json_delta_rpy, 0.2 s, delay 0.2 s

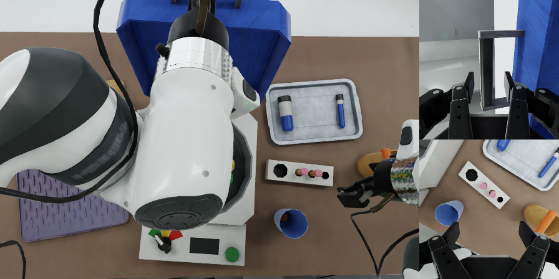R 448 -319 271, 0 0 -100, 56 -83 0, 87. L 731 9 490, 92 -6 -40, -39 3 -92, 42. Camera 444 9 851, 16 -2 -99, 0 -100 2

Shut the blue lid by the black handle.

{"right": {"position": {"x": 0.2, "y": 0.1, "z": -0.5}, "grip": 0.99}, "left": {"position": {"x": 7.4, "y": -0.2, "z": -3.6}}}
